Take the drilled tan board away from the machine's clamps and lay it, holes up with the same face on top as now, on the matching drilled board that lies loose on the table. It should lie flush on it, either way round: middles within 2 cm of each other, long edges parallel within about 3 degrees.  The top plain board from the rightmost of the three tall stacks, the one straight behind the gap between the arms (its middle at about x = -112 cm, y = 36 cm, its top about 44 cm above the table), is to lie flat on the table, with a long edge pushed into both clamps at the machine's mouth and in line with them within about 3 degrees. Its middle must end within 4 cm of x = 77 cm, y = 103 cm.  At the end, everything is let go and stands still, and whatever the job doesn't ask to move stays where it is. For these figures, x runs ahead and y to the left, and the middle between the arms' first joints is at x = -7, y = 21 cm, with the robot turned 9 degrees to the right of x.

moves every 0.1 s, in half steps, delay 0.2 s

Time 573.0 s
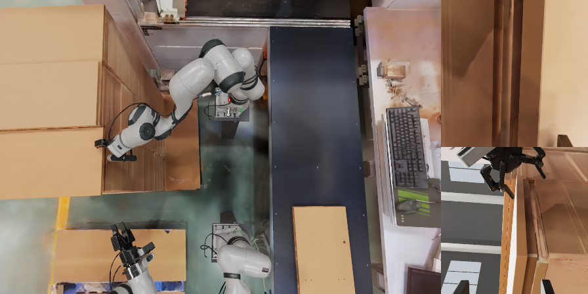C581 R386763201453504588508600500060e492756089 L361777287424564491436424493089e502711360

L502554506504502492500
L512566506504504490500
L520576507506504488500
L528584505506504486500
L538584505506504484500
L548586505506504484500
L560582508506504484500
L570582508506504484500
L580582508506504484500
L590582509506504484500
L598582511506504484500
L604582511506504484500
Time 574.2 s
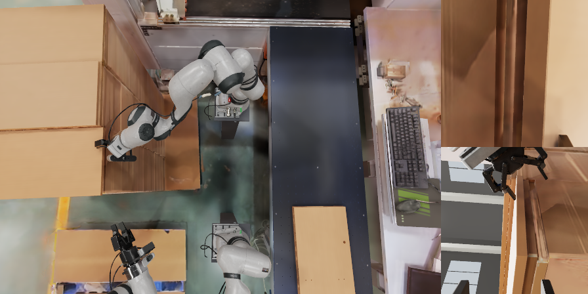C581 R386763201453504588508600500060e492756089 L361778287424565491436424493090e501711359

L602584511504504484500
L600586513504504484500
L606590513504506484500e537482521
L610590515504506486500
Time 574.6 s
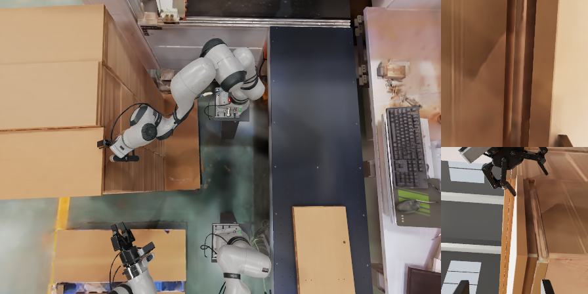C581 R386763201453504588508600500060e492756089 L363777287425565491435424492089e503710360

L612590517504506484500
L606592517504504484500
L603596519504504484500e535484523
L609584521504506486500
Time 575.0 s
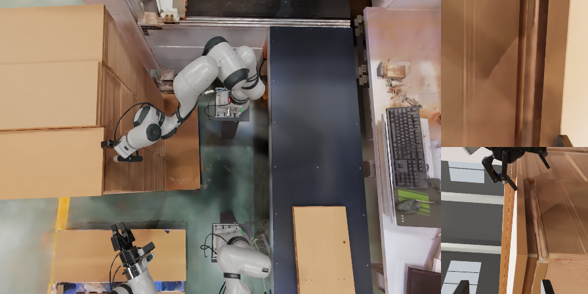C581 R386763201453504588508600500060e492756089 L368778286425565491436424492090e506709362

L577544524504506494500
L549506528502506500500
L523490531500506502500
L507488530500506504500
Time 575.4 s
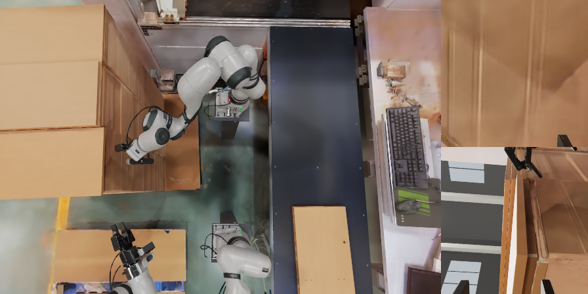C581 R386763201453504588508600500060e492756089 L379791285429570492430429490089e508708362

L493476528500506506500
L485464522500506510500
L482450515500504512500
L480440509498504514500
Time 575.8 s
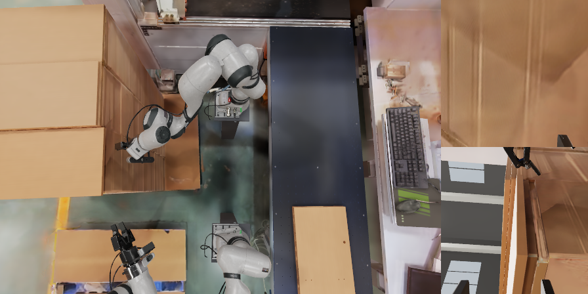C581 R386763201453504588508600500060e492756089 L379790287429570492431429491089e509707364

L484434508498504512500
L488432508498504510500
L494448510500504508500
L498470514
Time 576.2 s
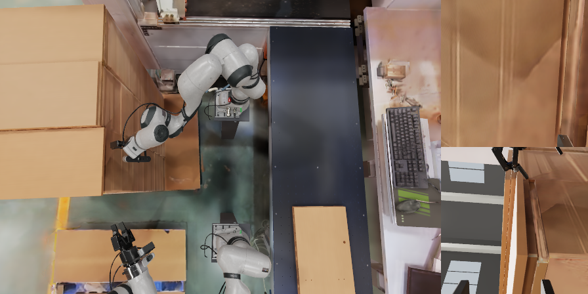C581 R386763201453504588508600500060e492756089 L375782287426567491434425492089e509707364

L500488516
L500498516
L500500500500500500500
hold
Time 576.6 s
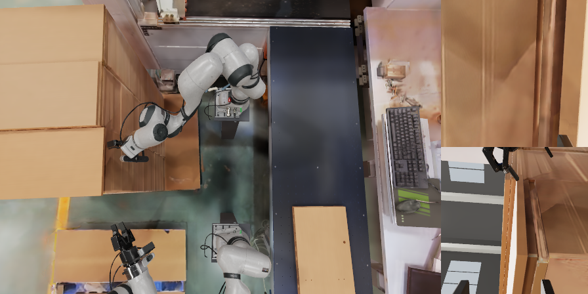C581 R386763201453504588508600500060e492756089 L374778286425565491435424494089e509707365

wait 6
L500488510500500508492
L499476520500502516492
L491470530497504530486
L487468542495504540492
L487474548493504544486
L488482550491504546492
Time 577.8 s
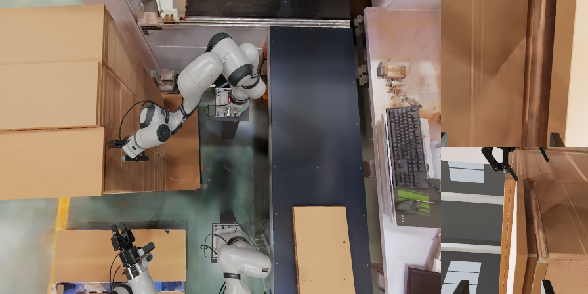C581 R386763201453504588508600500060e492756089 L373776287421560491440420492080e509707365

L491484548491504546486
L491480548491506548492
L497480536491506534493
L499478530491504534492
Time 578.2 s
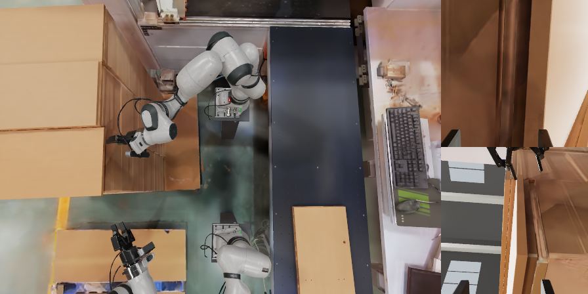C581 R386763201453504588508600500060e492756089 L368774293408537492463407494060e509707366

L499476526491502534492
L499476526491502534492
L503482518493500524500
L504484514493500522492
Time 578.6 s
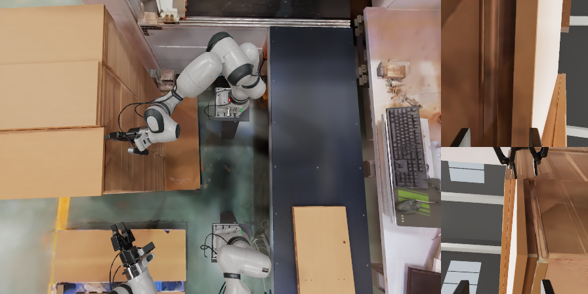C581 R386763201453504588508600500060e492756089 L365772298403522494478402496049e510707365

L504482512493500524492
L502482514493498526494
L502486514493498526500
L502488512493498524500
